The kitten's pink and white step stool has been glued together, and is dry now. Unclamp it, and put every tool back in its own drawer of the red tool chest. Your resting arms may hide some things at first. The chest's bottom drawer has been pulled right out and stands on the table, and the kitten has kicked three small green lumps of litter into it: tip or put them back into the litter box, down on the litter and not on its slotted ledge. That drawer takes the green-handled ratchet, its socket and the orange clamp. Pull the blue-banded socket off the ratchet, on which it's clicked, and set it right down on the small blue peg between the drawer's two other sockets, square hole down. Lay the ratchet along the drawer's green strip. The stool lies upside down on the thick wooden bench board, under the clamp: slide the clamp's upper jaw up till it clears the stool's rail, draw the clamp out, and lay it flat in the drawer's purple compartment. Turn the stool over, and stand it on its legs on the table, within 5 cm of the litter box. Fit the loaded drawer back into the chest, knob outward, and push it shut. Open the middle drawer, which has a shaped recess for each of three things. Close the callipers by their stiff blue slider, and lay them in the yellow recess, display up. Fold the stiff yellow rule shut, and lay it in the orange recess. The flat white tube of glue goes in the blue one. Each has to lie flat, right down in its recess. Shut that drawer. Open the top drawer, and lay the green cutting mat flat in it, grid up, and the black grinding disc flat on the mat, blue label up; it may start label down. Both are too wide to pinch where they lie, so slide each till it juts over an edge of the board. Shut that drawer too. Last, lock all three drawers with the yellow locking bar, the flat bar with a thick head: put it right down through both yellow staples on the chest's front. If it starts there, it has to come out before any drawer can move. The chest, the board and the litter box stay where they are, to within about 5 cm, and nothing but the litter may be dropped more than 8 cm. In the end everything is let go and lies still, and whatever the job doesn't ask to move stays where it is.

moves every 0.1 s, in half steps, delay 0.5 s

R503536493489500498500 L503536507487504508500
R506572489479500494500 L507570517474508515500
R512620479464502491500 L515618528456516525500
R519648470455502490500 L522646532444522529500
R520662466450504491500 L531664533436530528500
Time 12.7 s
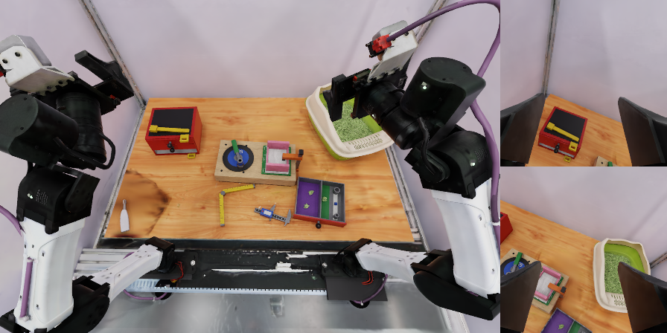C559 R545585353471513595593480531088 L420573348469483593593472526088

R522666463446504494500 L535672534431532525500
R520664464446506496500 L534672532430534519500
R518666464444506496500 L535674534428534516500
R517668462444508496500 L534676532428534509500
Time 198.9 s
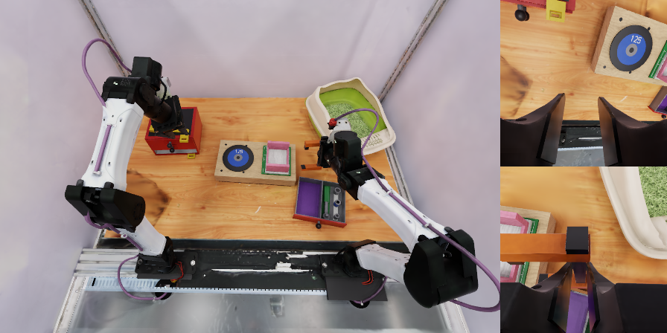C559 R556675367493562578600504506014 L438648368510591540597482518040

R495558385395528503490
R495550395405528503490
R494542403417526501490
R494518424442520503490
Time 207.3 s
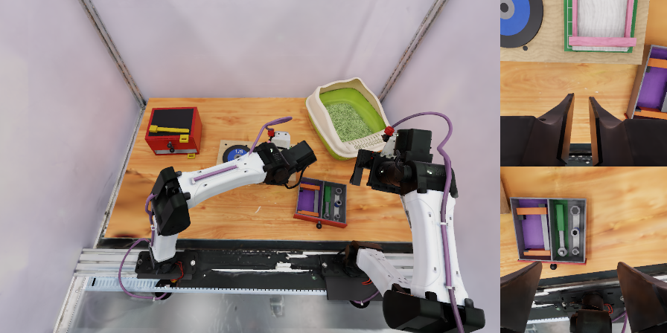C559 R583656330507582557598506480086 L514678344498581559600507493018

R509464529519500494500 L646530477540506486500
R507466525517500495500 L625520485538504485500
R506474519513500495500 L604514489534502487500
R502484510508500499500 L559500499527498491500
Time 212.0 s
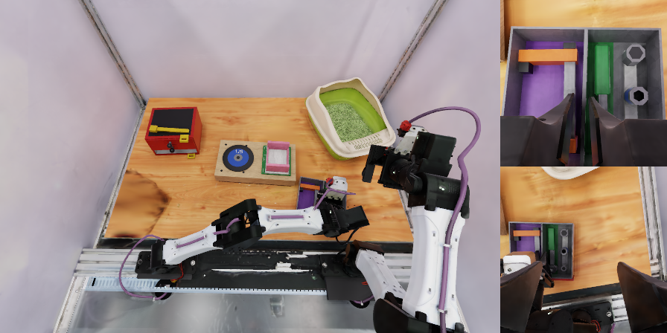C559 R587650333513573567598501481086 L559706334512556582598504482018

L503502495
L503502495
L501502496
L501502496
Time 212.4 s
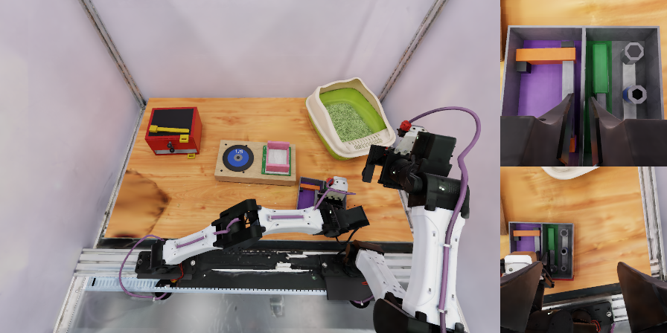C559 R587650333513573567598501481086 L560706334513556582598504481018

L501502496
L501502496
L501502496
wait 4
L500500500500500500482
L500500500500500500482
L498500500500500500489
L497498505
L497498505
L497498505
L497474505
L497448505
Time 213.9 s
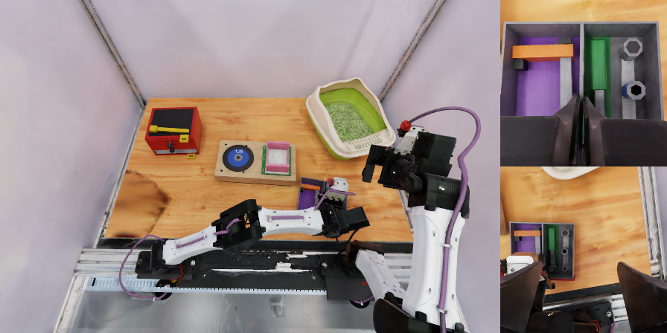C559 R587650333513573567598501481086 L560707333514557581598503481005

L497424505
L497400505
L498384509506498499496
L503370516509496494496
L504384522513494492496
L500406524515494491496
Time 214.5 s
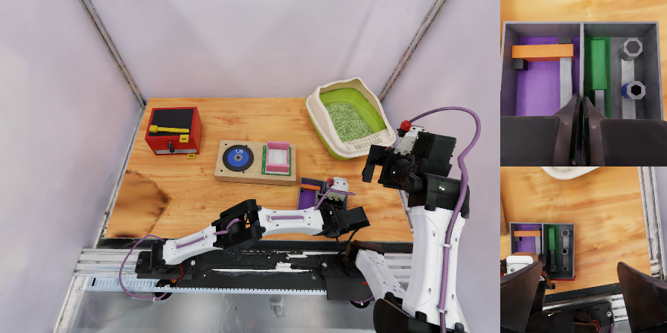C559 R587650333513573567598501481086 L560706332514559580598504480004

L494432523513492493496
L492444524513492493496
L499442525515492491496
L505436526514492487496
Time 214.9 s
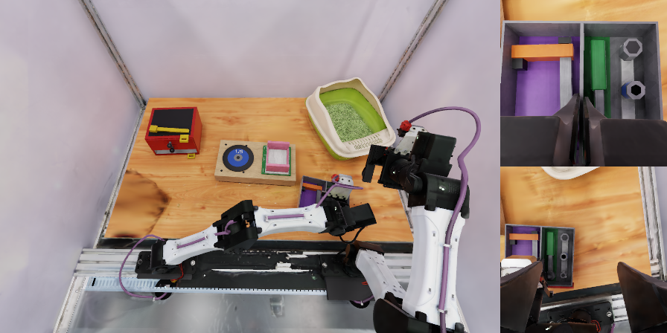C559 R587650333513573567598501481086 L561697330514562577597506478004

L505434526515492485496
L504440524514492487496
L498454523513492492496
L497460519511494492496
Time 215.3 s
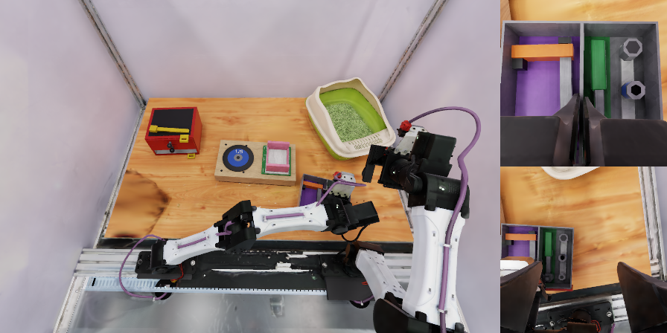C559 R587650333513573567598501481086 L559697330512563577597509477004

L497466515509496494496
L498476509505498495496
L499480504
L498486500
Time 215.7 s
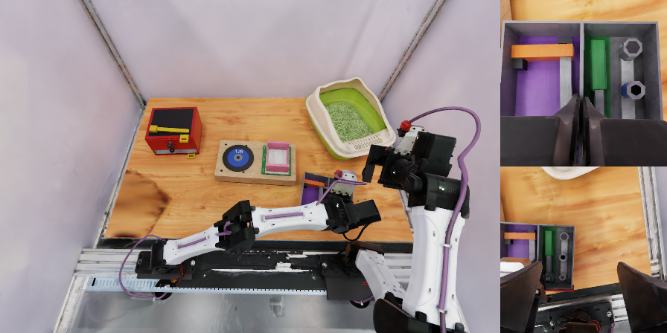C559 R587650333513573567598501481086 L560693331514561578597506478004

L498494500
L498504498
L500512498
L500512498
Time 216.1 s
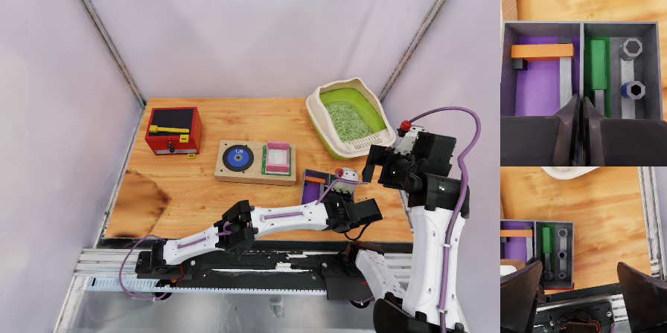C559 R587650333513573567598501481086 L561690332514557581598505480004

L500508498
L502506500
L502506500
L502506500
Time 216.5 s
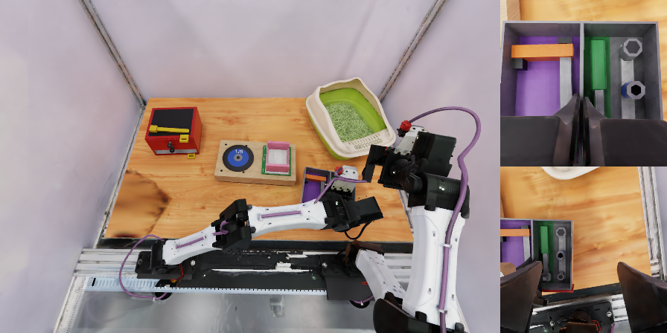C559 R587650333513573567598501481086 L560688333515556581598503480004

L502506498
L502506500
L502506498
L492494477
L481480455496502503496
L462472440
L446456429
L418452434496500499496
L399452452
L379468484499492494496
L373482505500490492496
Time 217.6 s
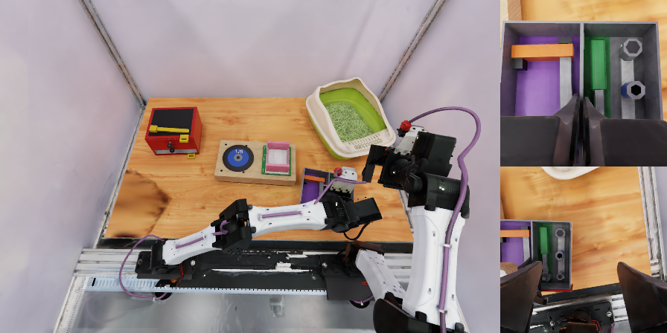C559 R587650333513573567598501481086 L559689331513557581598505480004

L377494517502490491496
L376500523502488491496
L379502527502488491496
L378500525503490493496
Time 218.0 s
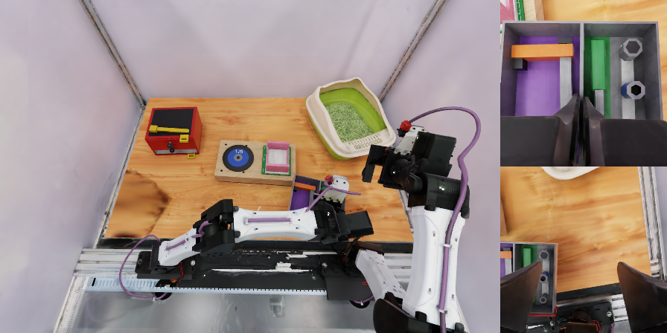C559 R587650333513573567598501481086 L543683321513560579597508478004

L378502521501490494496
L376504521502492498496
L375508519502492500496
L373514520500494502496
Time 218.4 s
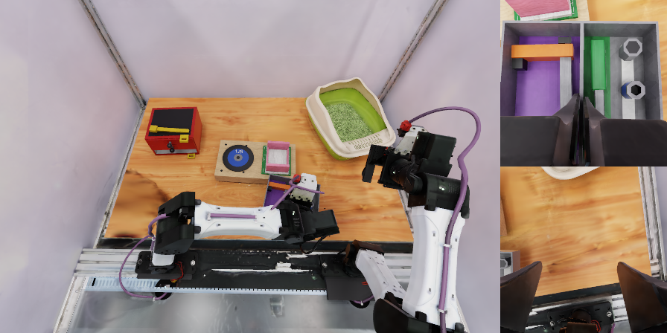C559 R587650333513573567598501481086 L522681323511559580598507482004

L373518518499494504496
L373520516499496504496
L374522513497496507496
L378524511495498507496
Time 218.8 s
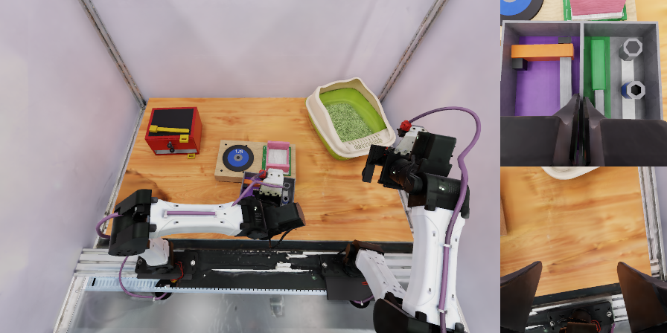C559 R587650333513573567598501481086 L502679326509558581599502487004

L380526510493500507496
L381528508491502508496
L381530506492504510496
L385530505490506510496
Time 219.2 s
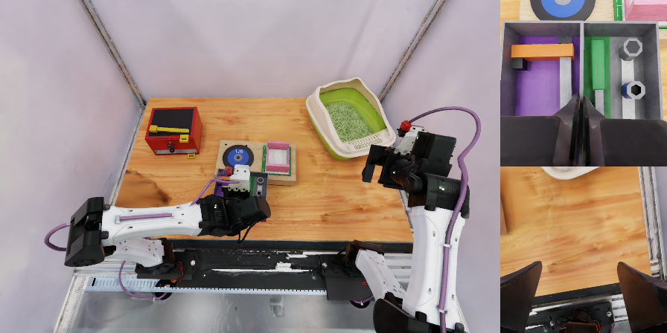C559 R587650333513573567598501481086 L480678329506556583600501492004

L389532504488508512496
L391534504486510513496
L400540509484512513496
L409546515483514509496
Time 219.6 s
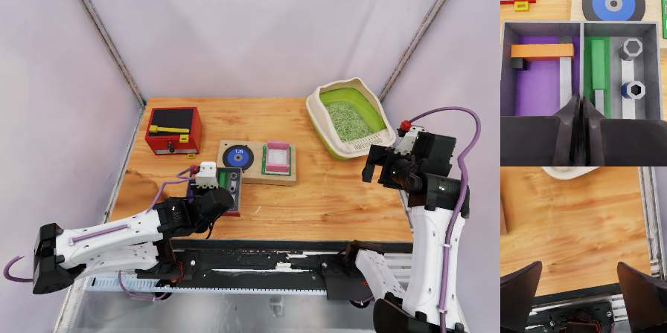C559 R587650333513573567598501481086 L455677332501554584600498500004

L442560537487510507496
L476572559492508500496
L515572583505504495496
L531560602516494489496
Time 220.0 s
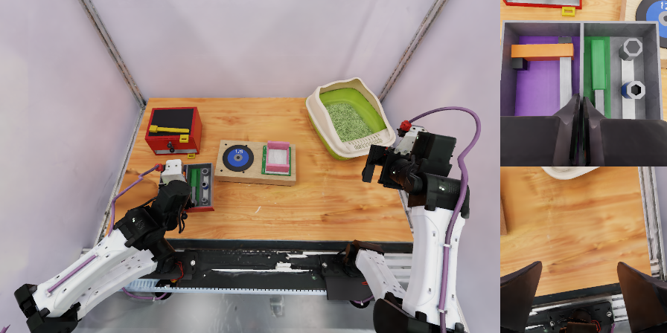C559 R587650333513573567598501481086 L434677334491552585599499511004

L525544613526482489496
L516530619532470488496
L509512616536474487496
L506500607536478487496
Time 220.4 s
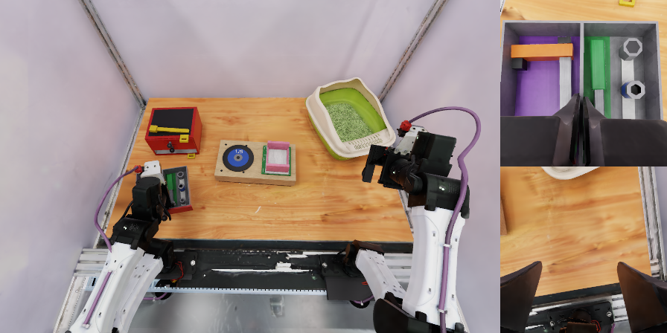C559 R587650333513573567598501481086 L420689336479560577597507521004

L509486600534488487496
L511488594528494487496
L514484573522498488496
L513476559522500488496
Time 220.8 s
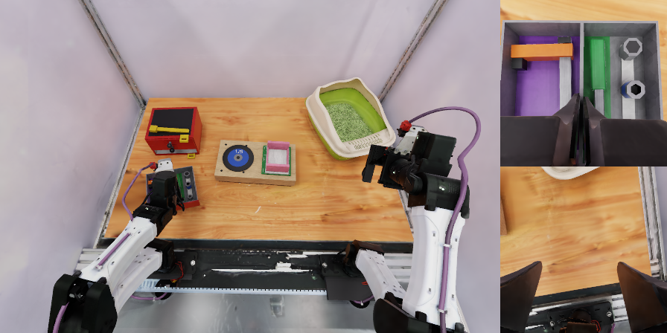C559 R587650333513573567598501481086 L420702347469561573595510531004

L517470548521504490496
L516474542517504491496
L515480536513504492496
L514482534513504492496
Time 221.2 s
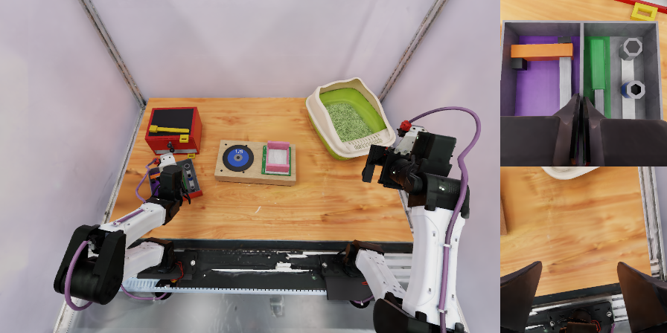C559 R587650333513573567598501481086 L419705355466557575593507537004

L516482532513504492496
L515484526511504492496
L514488518507504493496
L510492510505504495496
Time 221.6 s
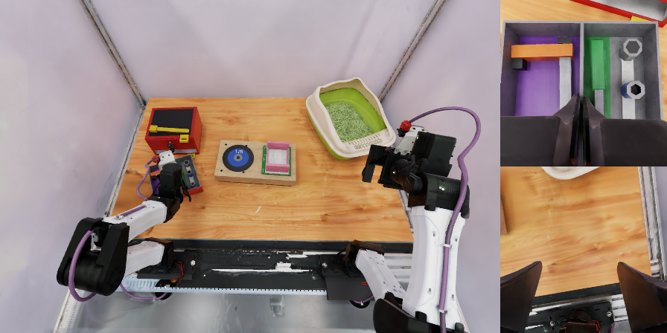C559 R587650333513573567598501481086 L419704357466555577593505538004

L507500503
L502504498
L499506496
L499508494
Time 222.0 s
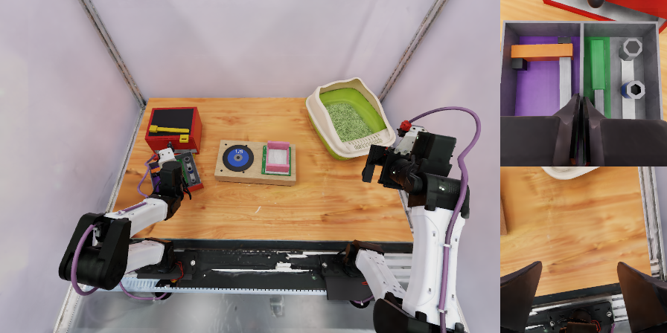C559 R587650333513573567598501481086 L421701361468551580593501537004

L499508494
L499506494
L499506494
L499506494
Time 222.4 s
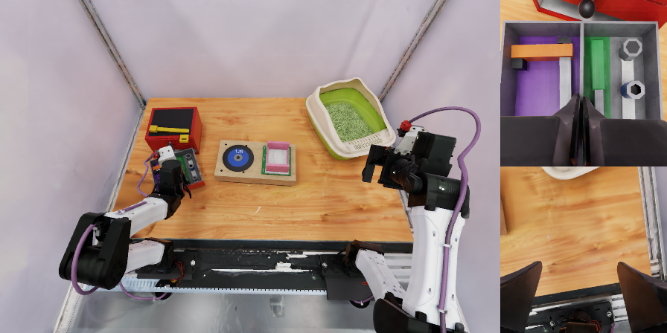C559 R587650333513573567598501481086 L422701362469551581593499536004

L499506494
L499506494
L499506494
L499506494
L499506494
L499506494
L497506494
L497514496496498501496
L498520500494498501496
L498524502493498503496
L499520504494498503496
L497510507498498502496
L495504507498498502496
L495504505
L496502503
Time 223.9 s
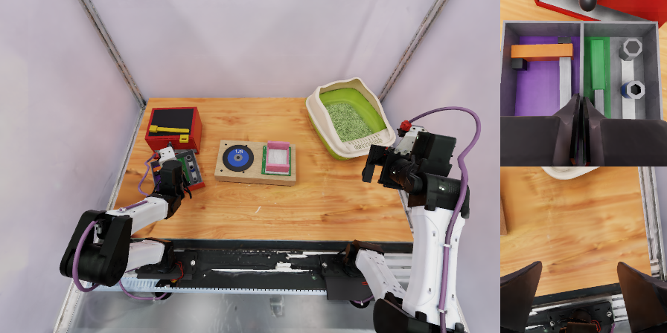C559 R587650333513573567598501481086 L421704361469554578593501536004

L489502508496508503496
L480502512496518503496
L473502519496528503496
L473502521497536505496
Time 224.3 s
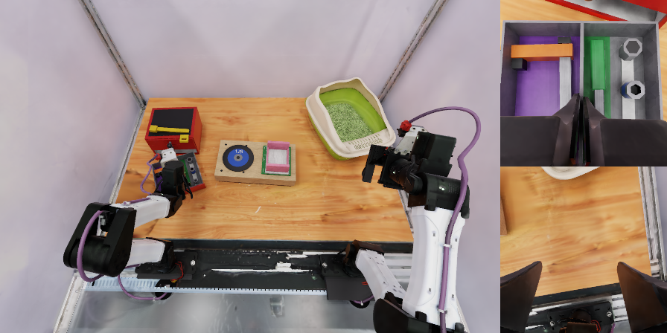C559 R587650333513573567598501481086 L422706361469554578593501537004

L484502523499542504496
L492502522499546504496
L501502516499538504496
L510502512498530502496
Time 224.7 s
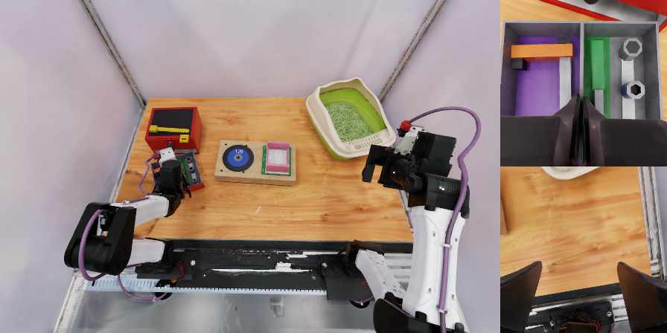C559 R587650333513573567598501481086 L417706363471555578594500534004

L516502511498522502496
L517502515498518502496
L515502517498516500496
L512502520496514501496
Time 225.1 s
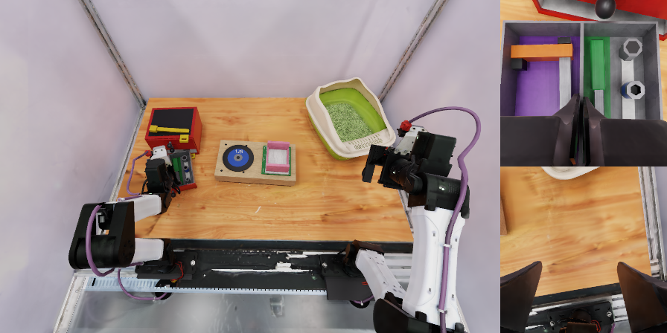C559 R587650333513573567598501481086 L413706365480554582597500523004

L512502522496514501496
L512504522496512501496
L509504517496510501496
L510504510496510501496
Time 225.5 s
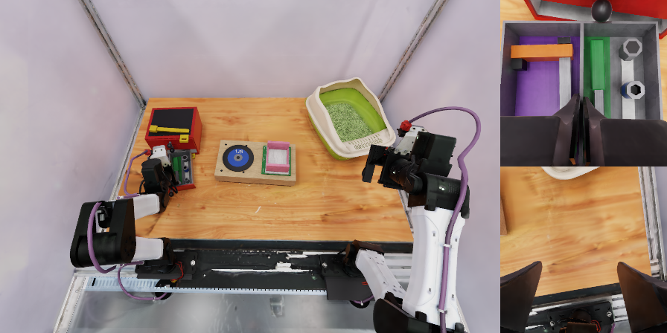C559 R587650333513573567598501481086 L413706366483554583598501520004

L509504506496510501496
L509504506496510501496
L509504506496510501496
L509504504496510501496
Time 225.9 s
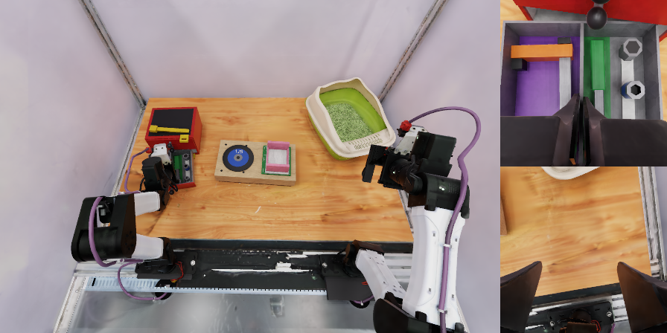C559 R587650333513573567598501481086 L414706368484553583598501518004

L507504503496508501496
L504504499496504501496
L504504497
L501504496
L501504496
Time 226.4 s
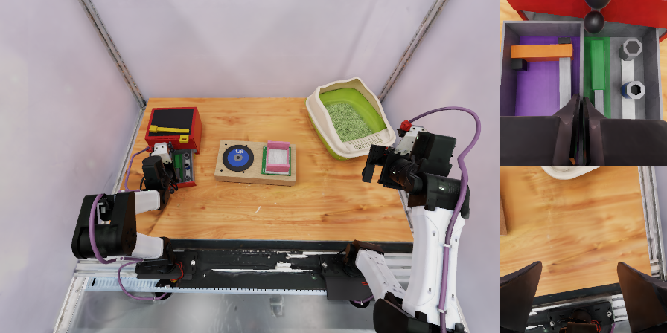C559 R587650333513573567598501481086 L414706369486553583599501516004

L501504496
L501504496
L501504496
L499504496
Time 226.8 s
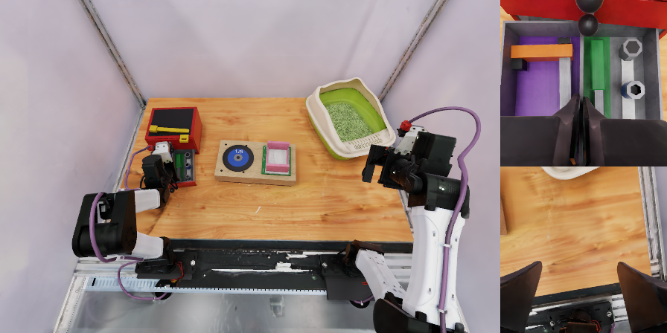C559 R587650333513573567598501481086 L415706370487554583599501514004

L499504494
L499504494
L499504496
L499504494
L497504494
L499504496
L499504496
L499504496
L499504496
L499504496
L512502498498502500496
L524500500498504500496
L531498502
L540496505498506500496
L532498506498506498496
L521498506
L515496505
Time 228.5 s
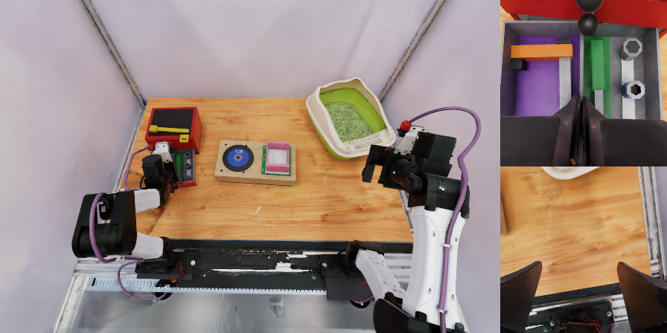C559 R587650333513573567598501481086 L415706369487554583599501515004

L515496505
L512496518
L507494529
L505492538500506500496
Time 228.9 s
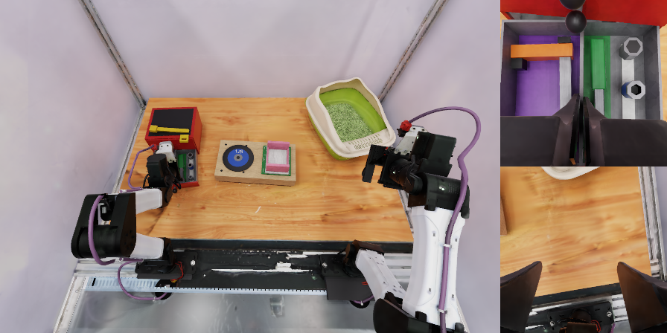C559 R587650333513573567598501481086 L418706369487556582599502515004

L503492546502508500496
L499492549502510500496
L497492549502512498496
L499492541504512499496
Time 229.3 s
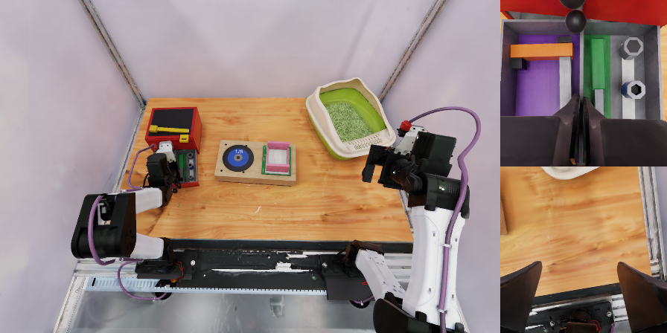C559 R587650333513573567598501481086 L418706369487557581599502515004

L501492536504512499496
L500492535504512499496
L497492537504510499496
L498492533504510501496
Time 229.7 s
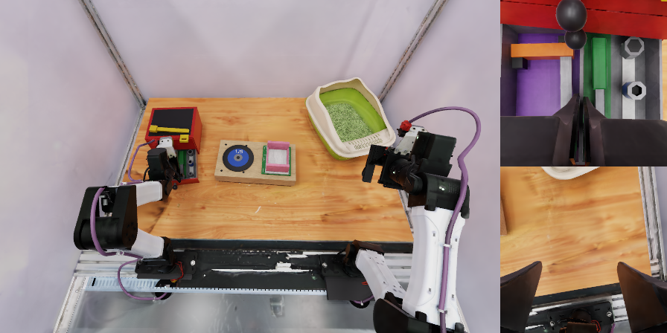C559 R587650333513573567598501481086 L417705375488559580599502513005

L500492531506510501496
L498492531506510501496
L496492535506508499496
L497492537504508499496
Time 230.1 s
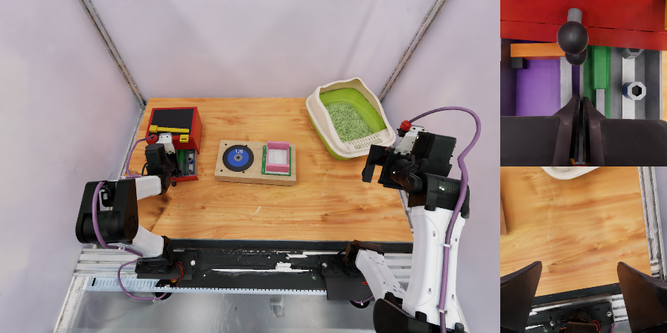C559 R587650333513573567598501481086 L416705378491560579599501511004

L498492531506508501496
L500492524506506501496
L500494520508506500496
L500492520508506500496
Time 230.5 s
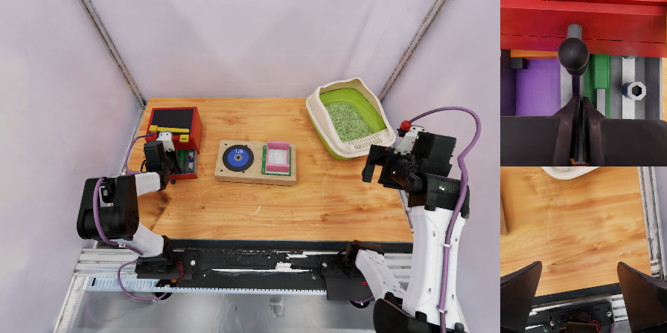C559 R587650333513573567598501481086 L416705379492561579600501509004

L500494520508504500496
L500492520508506500496
L500492520508506500496
L500494520508504500496
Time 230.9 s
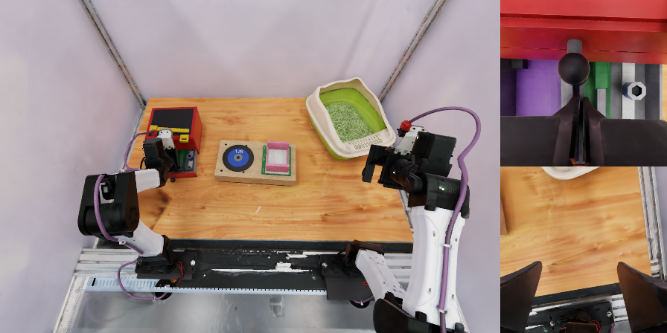C559 R587650333513573567598501481086 L416705381493561579600501507004

L502492520508504500496
L501492518508504500496
L500498510504502499496
L498502498500500500496
L498502500500500500514
L500502500500500500512
L498502500500500500511
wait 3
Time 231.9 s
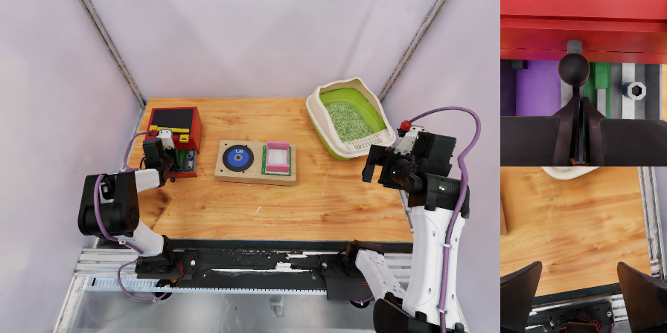C559 R587650333513573567598501481086 L415705381494561579600501507005

L498476500
L500452500
L499444486504498499500
L499440474510498498500
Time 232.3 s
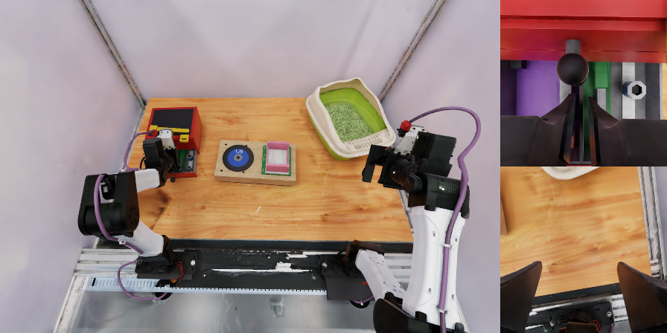C559 R587650333513573567598501481086 L416705381494561579600502506016

L499464460512500498511
L498494447508500499511
L497516431506500497510
L495508432512500498500
L494492446516500499511
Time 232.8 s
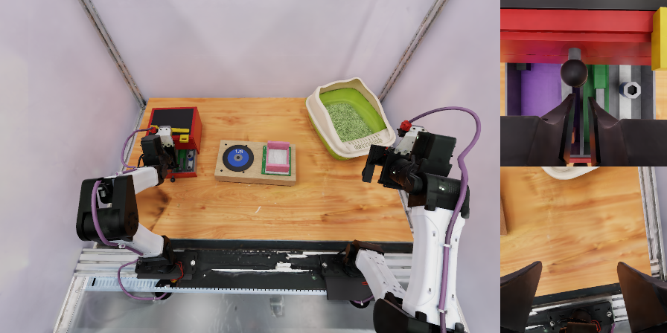C559 R587650333513573567598501481086 L416698381494559580600502506016

L495484460518500499510
L496490458520500500507
L496506444520500500500
L496518436520502500500
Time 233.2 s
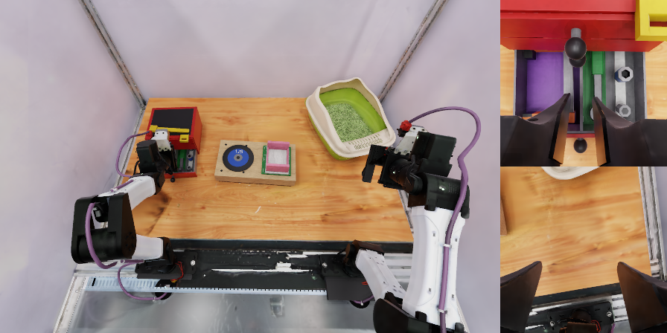C559 R587650333513573567598501481086 L416698372495558581600501506028

L497518440520502500500
L498508466518502501500
L501500484514502501500
L500494498510502500500
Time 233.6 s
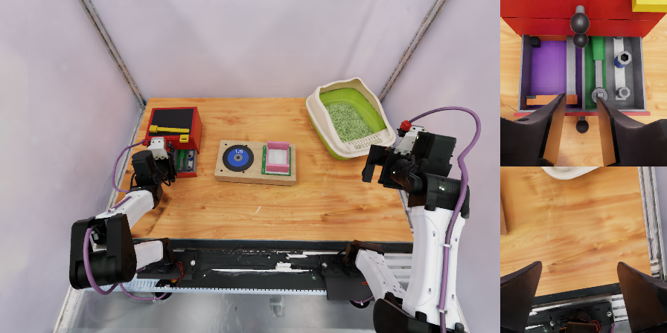C559 R587650333513573567598501481086 L416696365495551586600500506037

L498496498506500501500
L499502494
L499504494
L499504494
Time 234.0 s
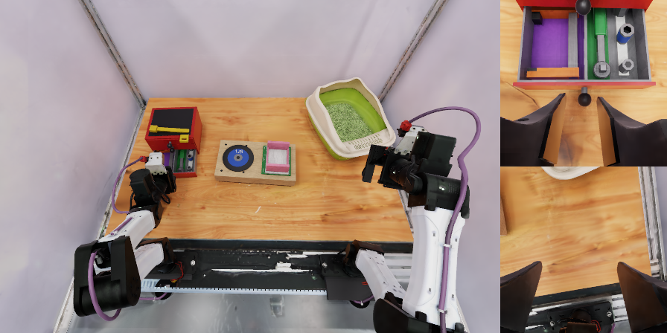C559 R587650333513573567598501481086 L415699358495546589600500505037

L497502496
hold
hold
hold
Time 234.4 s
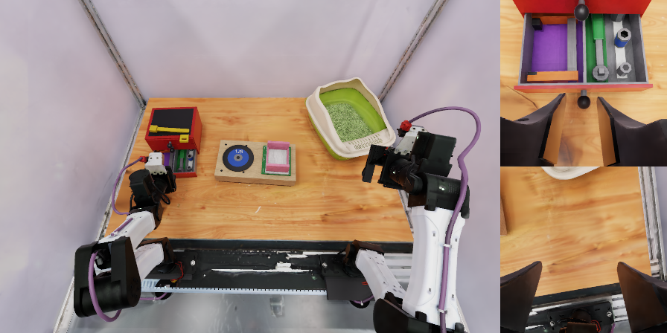C559 R587650333513573567598501481086 L415698358496544590600500505037

hold
hold
hold
hold
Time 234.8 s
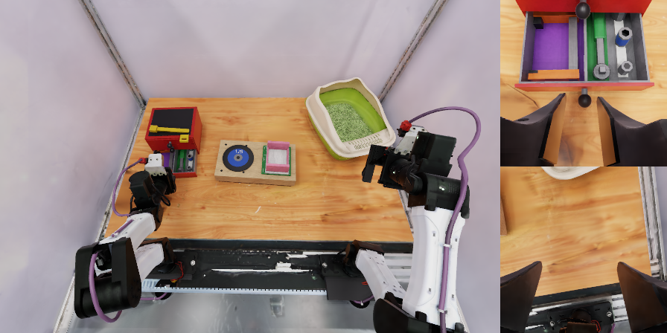C559 R587650333513573567598501481086 L415698358495543590600500505037

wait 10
L502520500
L500532502
L501540504
L501522508
L501502516511500502500
L501494518514500501500
L501502516511500502500
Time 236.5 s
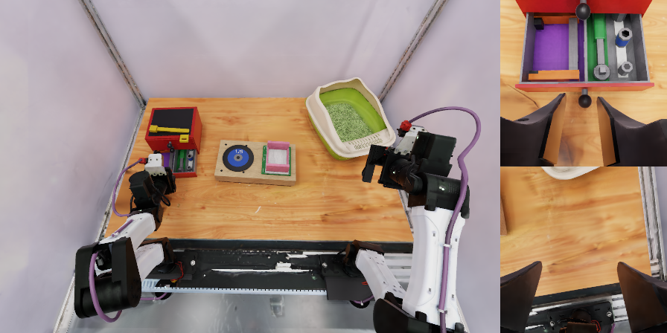C559 R587650333513573567598501481086 L415701357495545589600500505037

L500506512509500502500
L501502516509500502500
L501502514511500502500
L503500514509500502500
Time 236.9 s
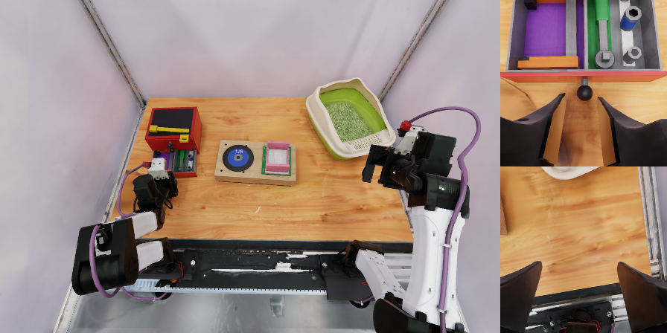C559 R587650333513573567598501481086 L415707357495546588600500505037

L502494512509500502500
L502486512509500502500
L504488509506500501500
L503492506
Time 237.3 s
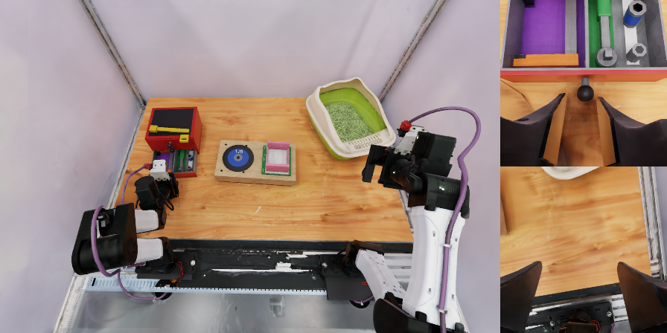C559 R587650333513573567598501481086 L415709357495546589600500505037

L503494506
L503494506
L501496504
hold
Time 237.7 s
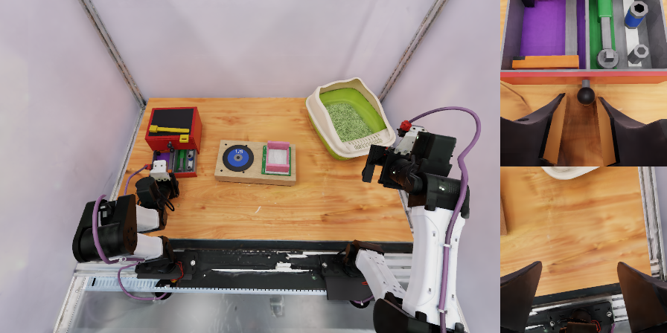C559 R587650333513573567598501481086 L415709358495544590600500505037

hold
hold
hold
L500502500500498500462
